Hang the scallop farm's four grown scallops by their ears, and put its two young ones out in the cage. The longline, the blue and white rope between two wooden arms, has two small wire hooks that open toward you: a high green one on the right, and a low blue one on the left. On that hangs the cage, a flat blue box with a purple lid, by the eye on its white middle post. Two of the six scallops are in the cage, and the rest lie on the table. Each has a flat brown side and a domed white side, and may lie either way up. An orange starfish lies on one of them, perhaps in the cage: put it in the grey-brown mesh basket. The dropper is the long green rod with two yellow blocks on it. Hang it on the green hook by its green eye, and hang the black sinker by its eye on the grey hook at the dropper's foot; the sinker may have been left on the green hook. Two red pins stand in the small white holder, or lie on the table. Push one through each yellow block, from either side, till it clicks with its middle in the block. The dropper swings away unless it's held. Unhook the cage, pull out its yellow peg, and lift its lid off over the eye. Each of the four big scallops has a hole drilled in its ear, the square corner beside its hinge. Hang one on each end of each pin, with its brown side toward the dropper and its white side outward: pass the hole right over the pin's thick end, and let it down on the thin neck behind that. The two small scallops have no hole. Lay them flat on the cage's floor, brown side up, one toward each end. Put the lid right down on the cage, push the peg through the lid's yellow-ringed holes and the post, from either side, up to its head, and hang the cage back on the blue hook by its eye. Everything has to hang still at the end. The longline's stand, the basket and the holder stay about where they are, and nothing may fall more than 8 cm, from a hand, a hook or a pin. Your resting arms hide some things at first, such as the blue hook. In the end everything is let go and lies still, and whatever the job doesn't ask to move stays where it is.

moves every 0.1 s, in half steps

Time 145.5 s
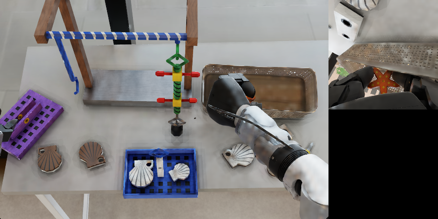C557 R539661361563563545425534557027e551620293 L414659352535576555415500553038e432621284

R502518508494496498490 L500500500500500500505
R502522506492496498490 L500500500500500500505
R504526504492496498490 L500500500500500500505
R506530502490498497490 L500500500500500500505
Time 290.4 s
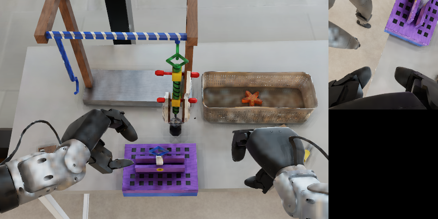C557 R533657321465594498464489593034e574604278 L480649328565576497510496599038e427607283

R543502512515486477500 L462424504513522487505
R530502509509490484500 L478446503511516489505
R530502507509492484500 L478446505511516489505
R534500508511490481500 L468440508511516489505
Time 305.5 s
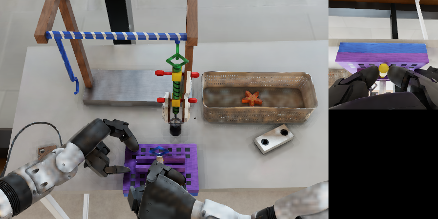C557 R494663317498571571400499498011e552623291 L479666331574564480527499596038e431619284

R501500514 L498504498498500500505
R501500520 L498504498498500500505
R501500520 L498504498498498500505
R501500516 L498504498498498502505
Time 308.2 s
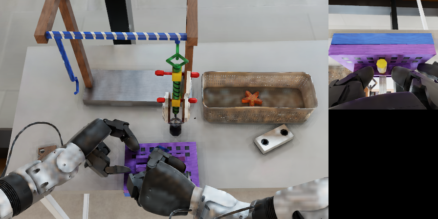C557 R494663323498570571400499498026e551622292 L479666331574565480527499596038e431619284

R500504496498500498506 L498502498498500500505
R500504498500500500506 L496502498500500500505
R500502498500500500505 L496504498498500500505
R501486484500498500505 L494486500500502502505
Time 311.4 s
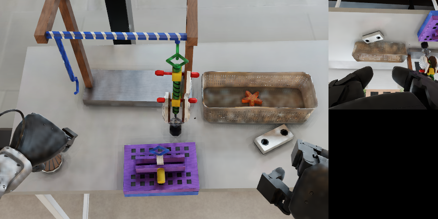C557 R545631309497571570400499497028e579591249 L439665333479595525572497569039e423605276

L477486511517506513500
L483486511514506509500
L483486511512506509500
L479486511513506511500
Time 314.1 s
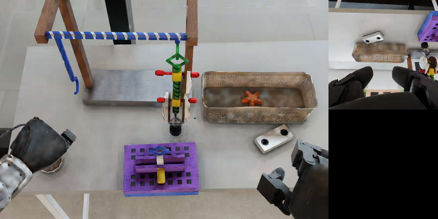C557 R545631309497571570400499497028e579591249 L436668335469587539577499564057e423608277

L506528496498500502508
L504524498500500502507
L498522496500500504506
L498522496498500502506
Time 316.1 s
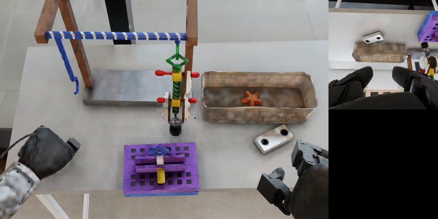C557 R545631309497571570400499497028e579591249 L437674335468586539577500564045e425612279

L500502498498500500460
L500502498
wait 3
R500476500 L502482498
R500450500 L504462498
R500432500 L523444489504506500490
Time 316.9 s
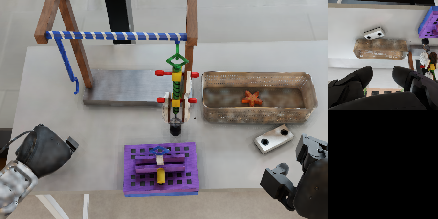C557 R546626309498570571400500498028e578591246 L437671334467587537577502564045e424610278

R498432498 L545438484506510498490
R498456498 L561446475506514498490
R500480500 L575458470504516498490
R500494502 L573466468506516498490
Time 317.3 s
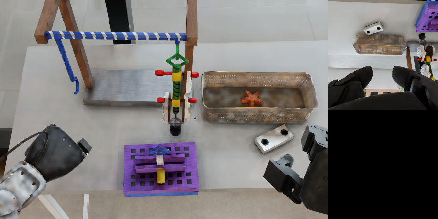C557 R545619308497571570400499497028e578591244 L446663328470587538581502558045e422605275

R502496502 L570468466506516498490
R502496502 L570468466506516500490
R502496502 L574468466506516500490
L574468464506516498490
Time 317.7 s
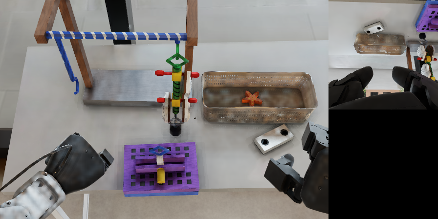C557 R545619309497571570400499497028e578591244 L458659322473587541586503551045e422604275

L578468464506518496490
L578468462506518496490
L578468464506516498490
L578468462506516498490
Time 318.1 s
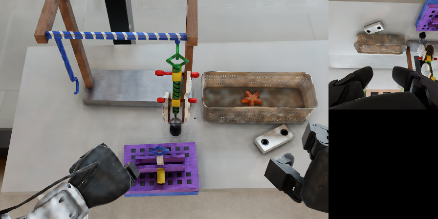C557 R545619309497571570400499497028e578591244 L470656315477587543590503543045e424607278

L578466462506518496490
L579472472506518496490
L583478482506518496490
L574484490506516496490
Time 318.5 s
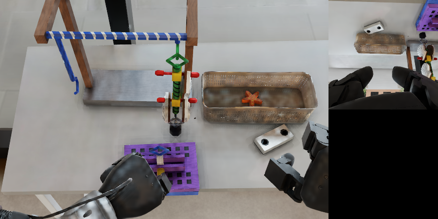C557 R545619309497571570400499497028e578591244 L482653310481587545594503534045e428612284

L570494505506514496490
L569504521506512496490
L573506528506514496490
L572510532502514496490
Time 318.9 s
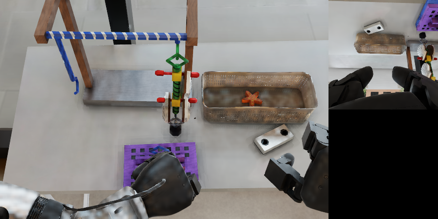C557 R545619309497571570400499497028e578591244 L495655311486587548597502525045e437617292

L574512536502514496490e553520525
L576514538502514496490e555520523
L578512540504514496490
L576512540504514496490
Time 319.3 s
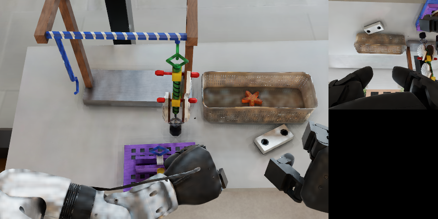C557 R545619309497571570400499497028e578591244 L509659318490587549599503515045e449621296

L578512542504514494490
L580512540502516494490
L578512542502514496490
L576510540502514496490
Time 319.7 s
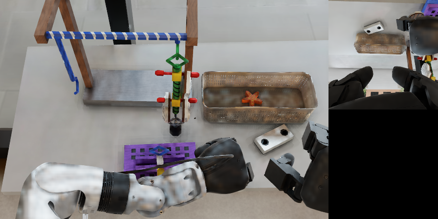C557 R545619309497571570400499497028e578591244 L522663323495587550600503505045e460622299

L564514541502510496490
L556516533502510494490
L545514528502508494490
L531504520502504494490
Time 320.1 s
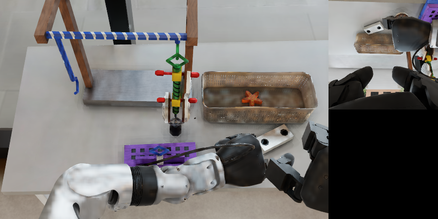C557 R545619309497571570400499497028e578591244 L531668328498587550600502499045e470623298

L523506513502504496490
L516508507
L518512503502502494490
L514512501
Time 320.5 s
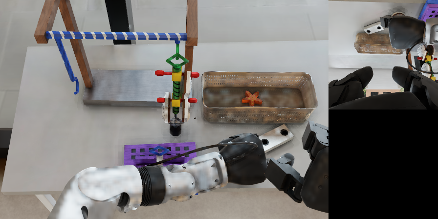C557 R545619309497571570400499497028e578591244 L532671330499586550600502499045e473624297

L512504501
L510504502
L510506498
L510510498
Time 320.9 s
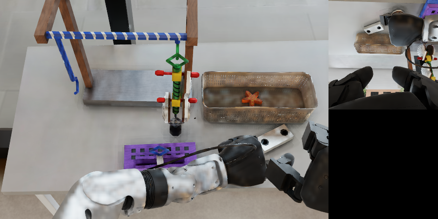C557 R545619309497571570400499497028e578591244 L532673330499586550600502499045e474626296

L512506497
L512500497
L508500496
L508500494
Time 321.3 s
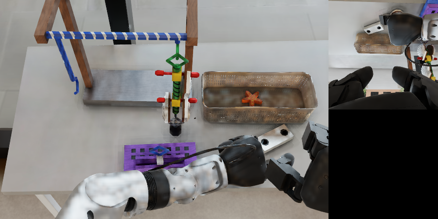C557 R545619309497571570400499497028e578591244 L533674330500586551600501499045e475626296

L508500494
L508500494
L506500494
L504500496
L504500496
L504500496
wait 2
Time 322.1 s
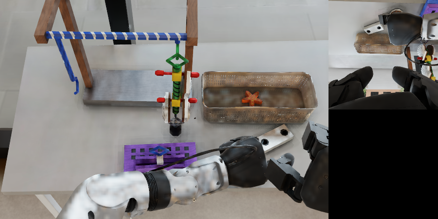C557 R545619309497571570400499497028e578591244 L533674330501586551600500499045e475626296

R500500500500500500538 L502500498500502500522
R500500500500500500538 L502500498500502500522
R500500500500500500531 L500500500500502500519
R500500500500500500520 L500500500500500500513
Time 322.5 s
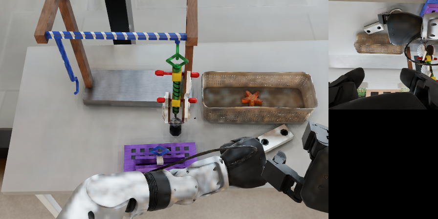C557 R545619309497571570400499497055e578591244 L534674329501586551600500498053e475626296

R500500500500500500513 L500500502500500500510
R500500500500500500509 L498498502500500500508
R500500500500500500507 L498498502500500500507
R500500500500500500506 L498498502500500500506
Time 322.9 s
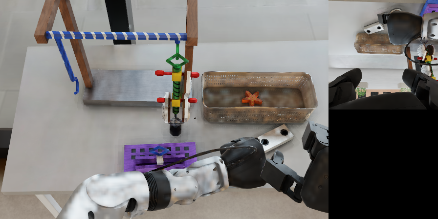C557 R545619309497571570400499497061e578591244 L534674329502586551600500498056e475626296

R500500500500500500505 L498500504500498500506
R500500500500500500505 L500498502500500500506
R500500500500500500505 L496478502500498502506
R500500500500500500505 L494458502502498502506
R498506504498502500505 L485442489502498498506
R496512506494504500500 L471438481502496496505
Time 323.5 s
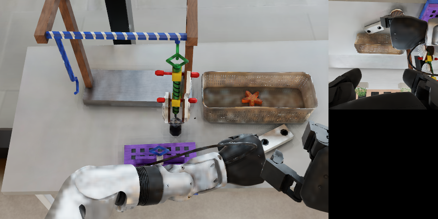C557 R545619309498571570400499498062e578591244 L530669328498587550600503499057e470623298

R493526512488508503500 L454448468502498494505
R489538515482512505500 L452458458504500494505
R489538515482512505500 L454468460504500494505
R491542516480516507500 L454476454504504494505
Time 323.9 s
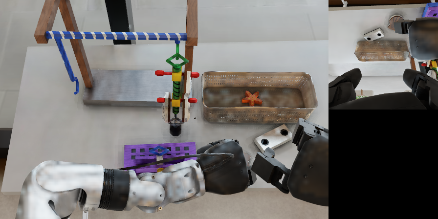C557 R544624312501576564400498504062e579590248 L522664323498587549600503500057e459621299

R489546519476516507500 L444478457504502494505
R487550521476518507500 L440478457504500494505
R487552523476520507500 L440476459504502494505
R489554525476520507500 L436476465504502494505
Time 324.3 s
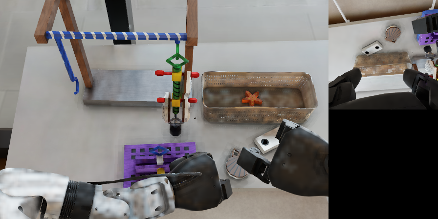C557 R540634315503586551401495513062e579590258 L508662315498587550600502500057e445619295

R491550524476520507500 L438478471504502494505
R493548524476520505500 L437478477502502494505
R493548524476520505500 L435478481502504494505
R491548524476520505500 L431482485502502496505
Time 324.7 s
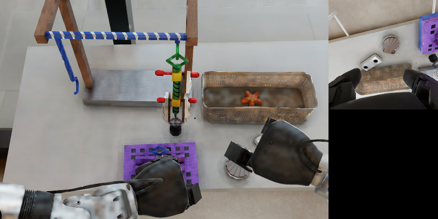C557 R538643319504593537403494524062e577592268 L494659312498586550600502501057e433613289

R491548524476520507500 L431484483502504496505
R491550526476520505500 L431484485502504496505
R493546528478520505500 L433484485500504496505
R491546528478520505500e484534539 L459490490498502496505
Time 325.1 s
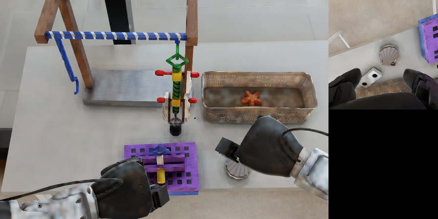C557 R536652323503598521407496536062e574596276 L481656311499586552600502500057e425606280

R493544530480520505500e484534533 L490496491498502496505
R491538530482518507500 L504498494500502496505
R493518522490510504500 L502498498500500496505
R497516516492510502500 L500498500500498498505
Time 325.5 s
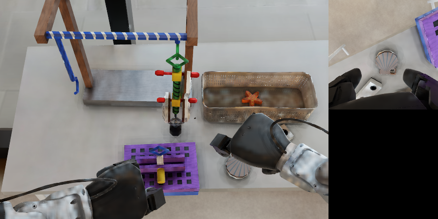C557 R534659326502600510410497544062e571602281 L481656310500586551600501498057e424605279

R497516514492508502500 L498498500500498498505
R495518514490508502500 L498498500500498498505
R499514514492506502500 L500500500500500498505
R499510512494506500500 L500500500500500500505
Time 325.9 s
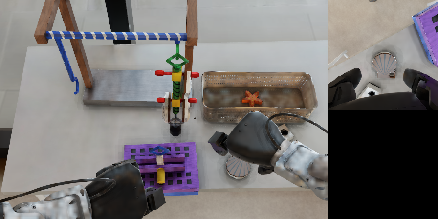C557 R533663328500600503413499549062e569604284 L481656310501586551600500498057e424605279

R498510510496506500500 L498500500500500500505
R497510510496504500500 L498500500500500500505
R497510512496504502500 L500500500500500500505
R498506510 L500500500500500500505
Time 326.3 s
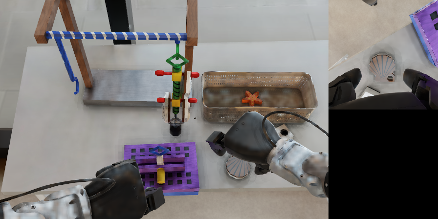C557 R532666329499600499414500551062e567606285 L481656310501586551600500499057e424605279

R500500506 L500500500500500500505
R502496504 L500500500500500500505
R500496502 L500500500500500500505
R500496502 L500500500500500500505
R500496504 L500500500500500500505
R500496502 L500500500500500500505
R500496502 L500500500500500500505
R498496502 L500500500500500500505
R500496504 L500500500500500500505
R500498502 L500500500500500500505
L500500500500500500505
L500500500500500500505
L500500500500500500505
R502514502 L500500500500500500505
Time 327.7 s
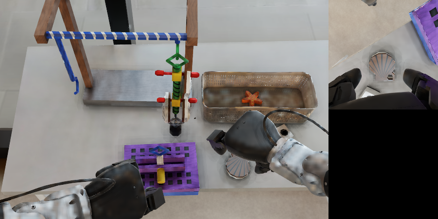C557 R532666330499600500414499552062e567606286 L481656310501586551600500499057e424605279

R502524502 L500500500500500500505
R504530498498498498500 L500500500500500500505
R504528496 L500500500500500500505
R504528496 L500500500500500500505
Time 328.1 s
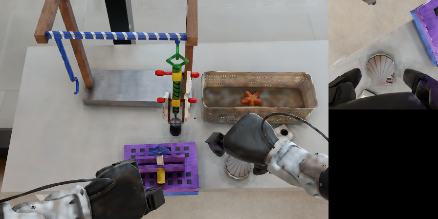C557 R532669330499600500414499551063e566608286 L481656310501586551600500499057e424605279

R506526496 L500500500500500500505
R506522496 L500500500500500500505
R504522494 L500500500500500500505
R502522494 L500500500500500500505
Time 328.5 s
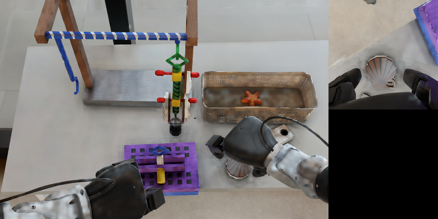C557 R532672330499600500414499551063e565610287 L481656310501586551600500499057e424605279

R502522494 L500500500500500500505
R504516496 L500500500500500500505
R504512494 L500500500500500500505
R504510494 L500500500500500500505
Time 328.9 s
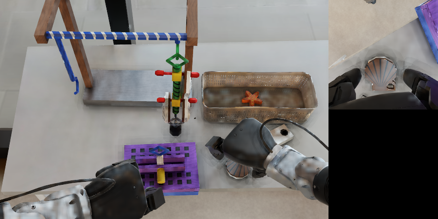C557 R532673331499600500414499551063e564612287 L481656310501586551600500499057e424605279

R502510492 L500500500500500500505
R502510492 L500500500500500500505
R502508492 L500500500500500500505
R502506494 L500500500500500500505
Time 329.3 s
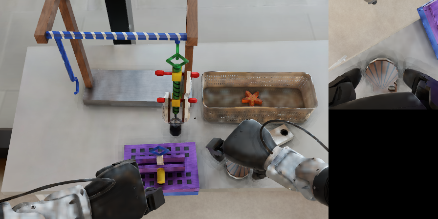C557 R533674330500600500414500551063e564612287 L481656310501586551600500499057e424605279

R500504496 L500500500500500500505
L500500500500500500505
L500500500500500500505
R500500500500500500460 L500500500500500500505
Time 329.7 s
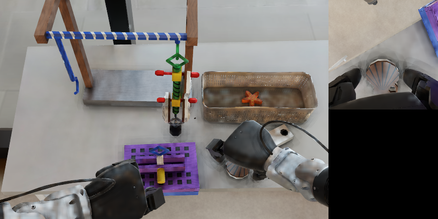C557 R533674330500600499414500551059e564612287 L481656310501586551600500499057e424605279

R500500500500500500460 L500500500500500500505
R500500500500500500460 L500500500500500500505
R500500500500500500460 L500500500500500500505
R500500500500500500460 L500500500500500500505
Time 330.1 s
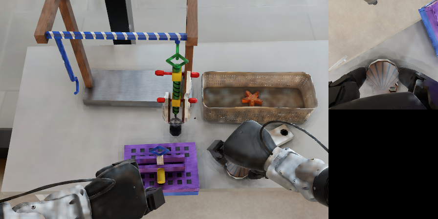C557 R533674330500600499414500551047e564612287 L481656310501586551600500499057e424604279

R500500500500500500460 L500500500500500500505
L500500500500500500505
L500500500500500500505
L500500500500500500505
L500500500500500500505
R498480500 L486498497488494493518
R498462500 L472496493475488487518
